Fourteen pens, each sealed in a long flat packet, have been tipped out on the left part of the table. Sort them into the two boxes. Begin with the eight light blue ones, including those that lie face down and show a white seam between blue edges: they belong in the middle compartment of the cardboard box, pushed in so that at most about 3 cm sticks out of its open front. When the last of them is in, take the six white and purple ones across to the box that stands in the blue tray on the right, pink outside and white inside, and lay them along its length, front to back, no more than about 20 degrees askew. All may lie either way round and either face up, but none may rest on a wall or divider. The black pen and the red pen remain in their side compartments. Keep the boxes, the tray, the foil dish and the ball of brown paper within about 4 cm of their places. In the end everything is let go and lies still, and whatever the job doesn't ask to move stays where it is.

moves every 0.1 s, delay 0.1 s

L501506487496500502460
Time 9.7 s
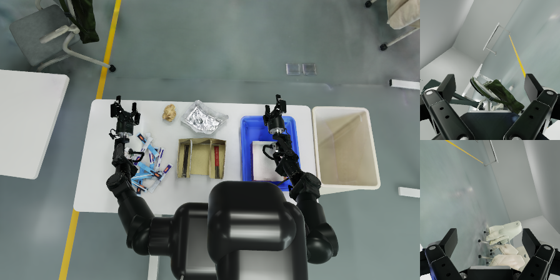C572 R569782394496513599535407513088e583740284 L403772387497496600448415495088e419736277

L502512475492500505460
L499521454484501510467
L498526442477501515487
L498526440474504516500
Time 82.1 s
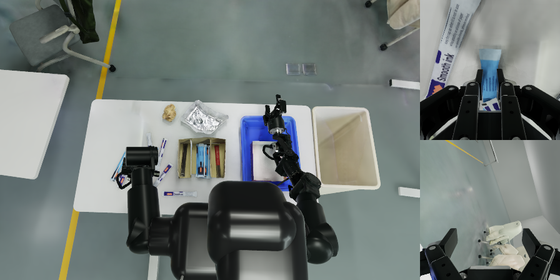C572 R569782394496513599535407513088e583740284 L424835311501599517599501487020e440713305

L502501499500500500482e496499499
L502500499500500500482e496499499
L501493498495500500490
L501485496491500500490
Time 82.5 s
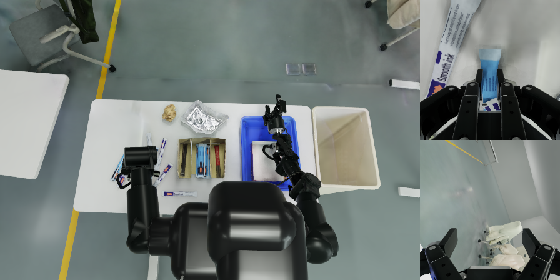C572 R569782394496513599535407513088e583740284 L425834310501599514599500487020e440711305

L499477496486500502490
L498473493481500503490
L499474491482501503490
L498477489484501502490e502483503
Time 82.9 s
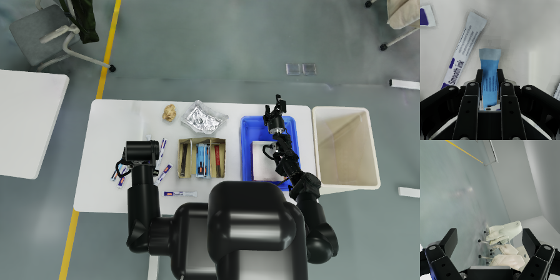C572 R569782394496513599535407513088e583740284 L424824305498599488599501488020e442704307

L498483480490501501490e495484501
L496486478
L497483481502499500490
L497479492506500500490
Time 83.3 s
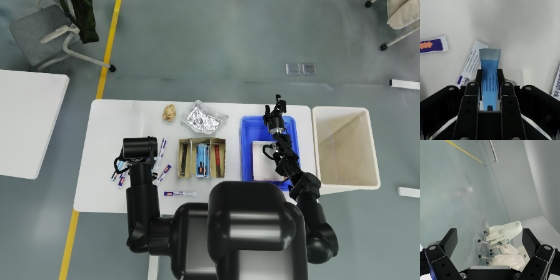C572 R569782394496513599535407513088e583740284 L423818296497598480599500487020e441697308

L498478498517500498490
L499480498526499497490
L498482493521498497490
L498485493515498498490
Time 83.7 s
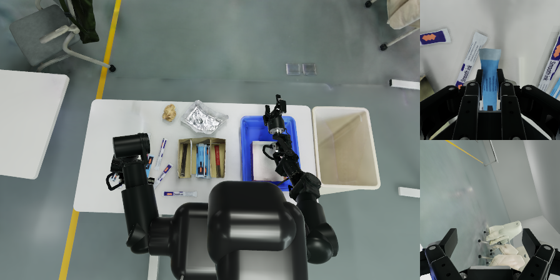C572 R569782394496513599535407513088e583740284 L423810296501600510599500486020e437690307

L498492497508499499490
L499498495e491499497
L499500499e494498498
hold
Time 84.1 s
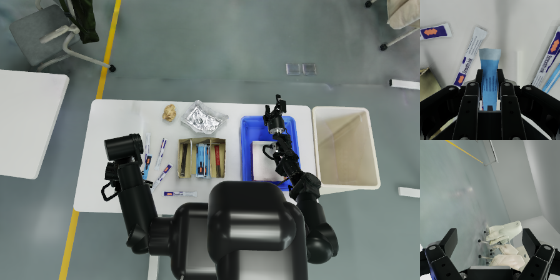C572 R569782394496513599535407513088e583740284 L423808295502599517599500487020e433689305

hold
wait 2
L513500504
L526500508500498499490
L547499514499498497490
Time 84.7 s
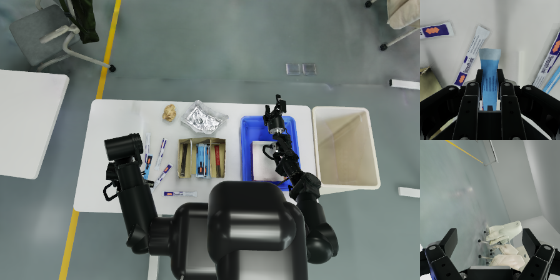C572 R569782394496513599535407513088e583740284 L428809297502599517599500489020e435688306

L559498518499497497490
L566497521500497496490
L565498519499497496490e519494503
L565498519499497496490e517497502
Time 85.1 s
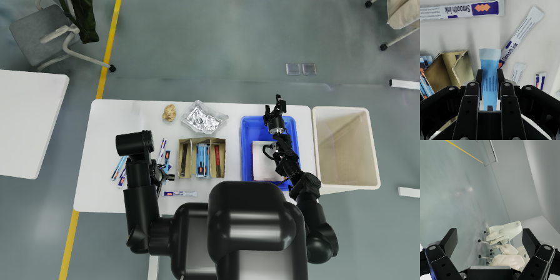C572 R569782394496513599535407513088e583740284 L454808304507599515600494495020e444686308

L562498521500496496490
L564498520500496496490
L564499520500497496490
L555515517
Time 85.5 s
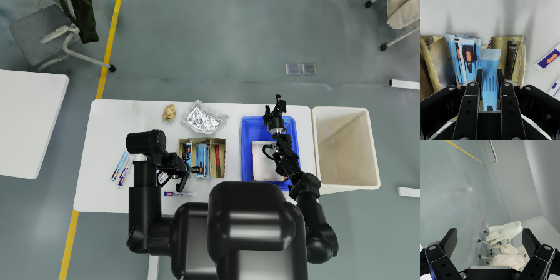C572 R569782394496513599535407513088e583740284 L480807312512598515599487503020e452689309

L546531514500500499490e516541502
L525541502e503549500
L505544496
L498533494
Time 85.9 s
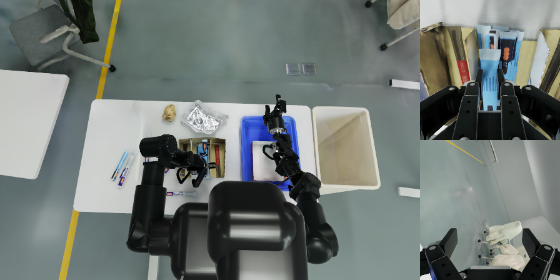C572 R569782394496513599535407513088e583740284 L492821317513598516599486503020e456701309

L501521495
L501510498499500500514e488516497
L500504498499500500511e484512498
L496502500500499500508
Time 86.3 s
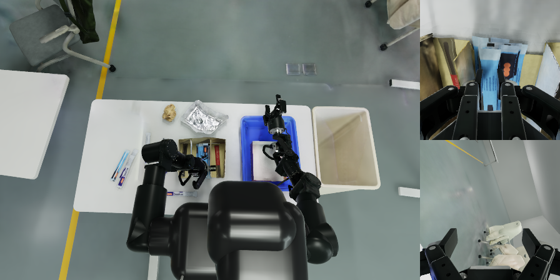C572 R569782394496513599535407513088e583740284 L493826315513598515599486503029e455709308

L497501500
hold
hold
hold
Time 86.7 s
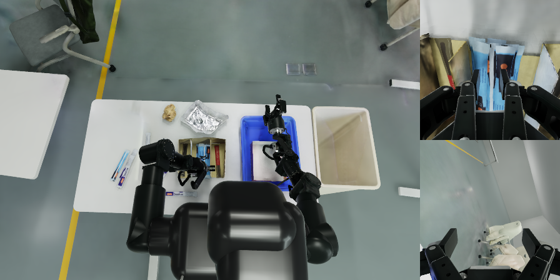C572 R569782394496513599535407513088e583740284 L492826315513598515599486503029e453708308

L500485500
L500470500
L485456508502497502477
L469450514503494504477e472455501
L449467521504490506487e468467497
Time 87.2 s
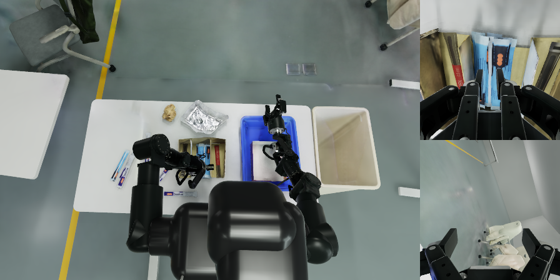C572 R569782394496513599535407513088e583740284 L487811316510598515599489506006e448699308

L434488525506487508500
L427498522507484509500
L430498520508483509500
L429500519509482510500
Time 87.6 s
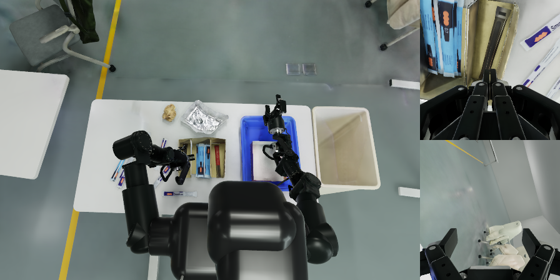C572 R569782394496513599535407513088e583740284 L460809326494596526597499526003e436692307

L429500519509481510500
L428500519510481509500
L428501519512482508500
L429506517512483508500
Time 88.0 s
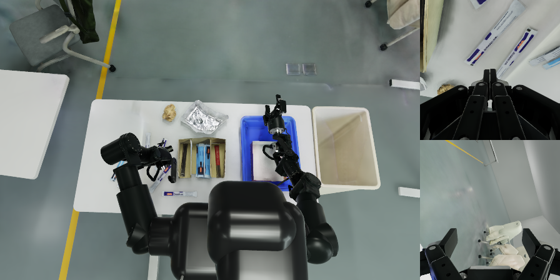C572 R569782394496513599535407513088e583740284 L432809336474589537586504551003e428695304

L428511516511484508500e485521492
L429516515510486506500
L430518515510488505500
L444516510507492504500
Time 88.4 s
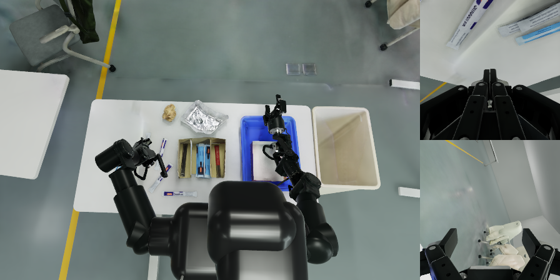C572 R569782394496513599535407513088e583740284 L404813345459580545574501567003e422703300

L458514505504495503500
L480508502501497501500
L494504498
L502502500
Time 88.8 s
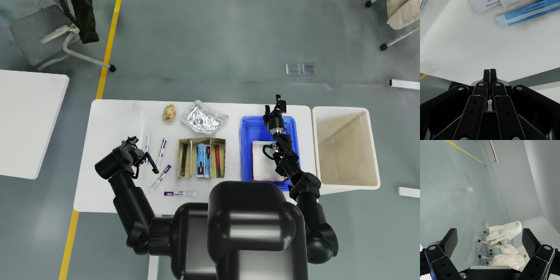C572 R569782394496513599535407513088e583740284 L393817346455577545571500571003e420709297

hold
hold
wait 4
L500516500
L500532500
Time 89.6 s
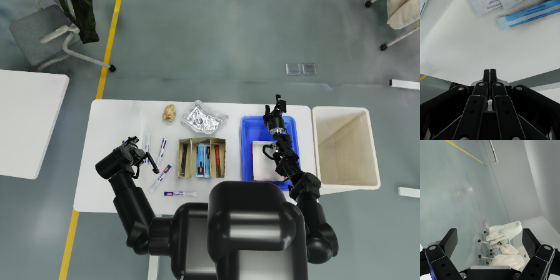C572 R569782394496513599535407513088e583740284 L392819347454577545570500571003e422713296

L502541496
L503541495
L503529496
L504518496
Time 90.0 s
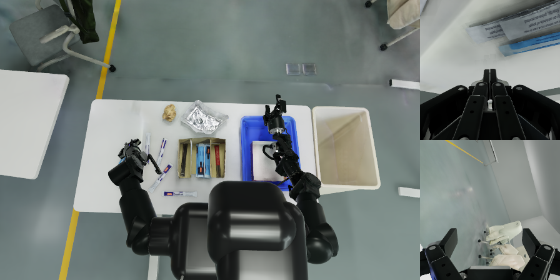C572 R569782394496513599535407513088e583740284 L393833347454577545570500571003e426725293

L501507494
L498502491
L493500486
L490498483
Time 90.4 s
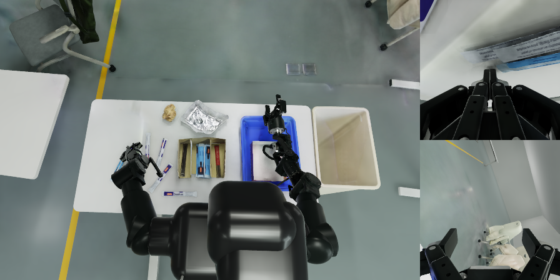C572 R569782394496513599535407513088e583740284 L393835343455577545571500571003e426728292

L490498481
L490498481
L491498485
L492499488
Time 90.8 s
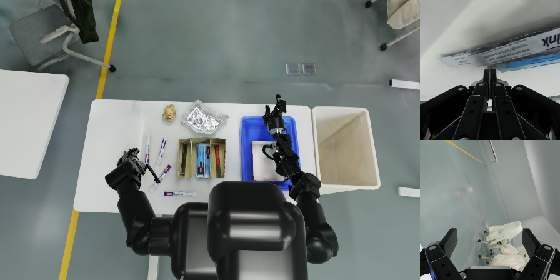C572 R569782394496513599535407513088e583740284 L390834336455577545570500571003e422726291

L495498494
L497497499
L499497502
L498498501
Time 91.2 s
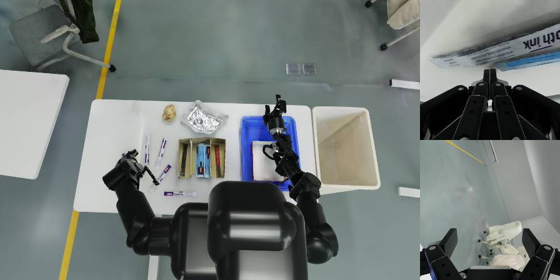C572 R569782394496513599535407513088e583740284 L389834335455577545570500571003e421725290

L498499500
L498499500
L498499500
hold
hold
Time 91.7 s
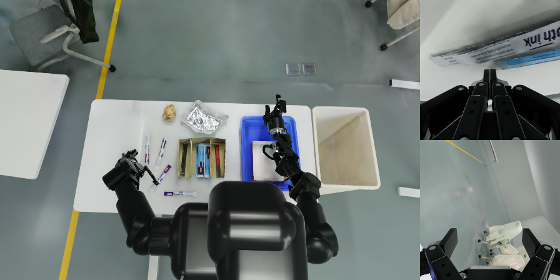C572 R569782394496513599535407513088e583740284 L389834335455577545570500571003e420724291

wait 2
L500486500
L500473500
L496461496493509500540
L494456489485519499540
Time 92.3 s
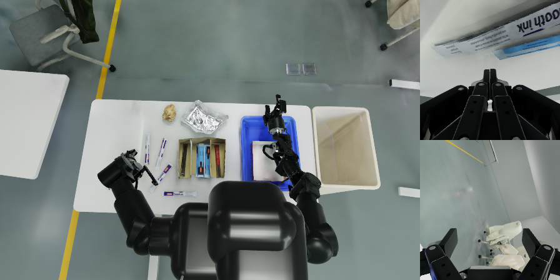C572 R569782394496513599535407513088e583740284 L389826332458580543575504566015e417715292

L489467482484522498528
L488481480485524497509
L488493473485525497500
L489496474486525497500
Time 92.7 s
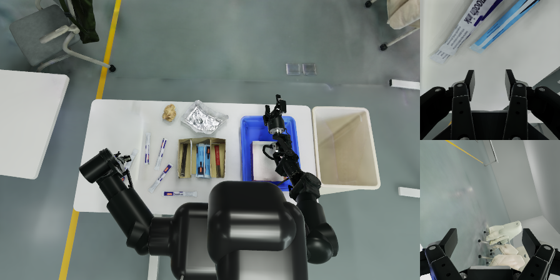C572 R569782394496513599535407513088e583740284 L385818321476591534594514531043e412701293

L489498474487526496500
L488498473488527495500
L486499468489527494500
L486500465490528494500
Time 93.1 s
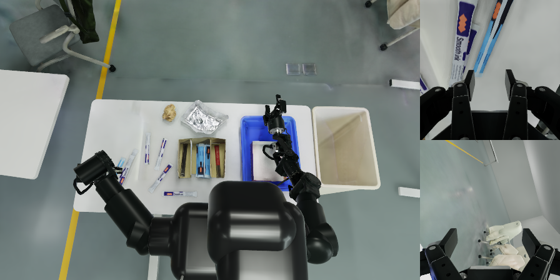C572 R569782394496513599535407513088e583740284 L381817309495597523599508489043e409700290

L486501468493522495500
L488501471495515496500e487509483
L492501482498507498500e491504488
L494500493
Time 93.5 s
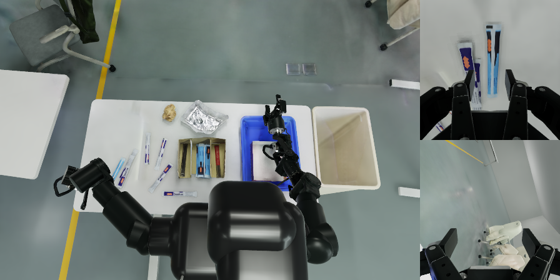C572 R569782394496513599535407513088e583740284 L377817298506599516594500465043e405703286

hold
hold
hold
L500511501
L499523500
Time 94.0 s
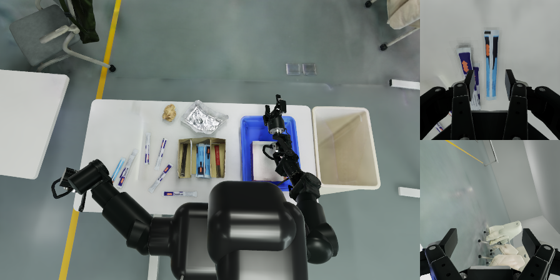C572 R569782394496513599535407513088e583740284 L376818299505598517594501465043e405706284

L501535496
L502541494
L503534493
L503524492
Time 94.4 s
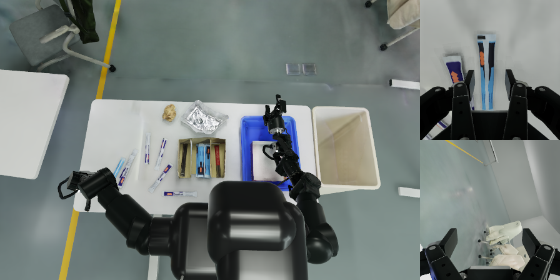C572 R569782394496513599535407513088e583740284 L376831299506598517594501465043e407718280

L502514495
L502510497
L502506499499500500460
L502503499500500500460
